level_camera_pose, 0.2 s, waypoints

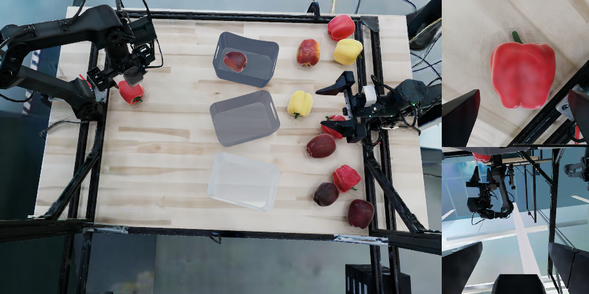R 258 741 267, -99 -9 -5, 6 -10 -99, 80. L -287 849 397, -11 99 -10, -77 -15 -62, 69. Camera 959, 0 98 21, 100 0 0
R565685317401491495506490401080 L428712349489599490423485438069

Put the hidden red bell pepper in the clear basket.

L428712349489599490423485438071
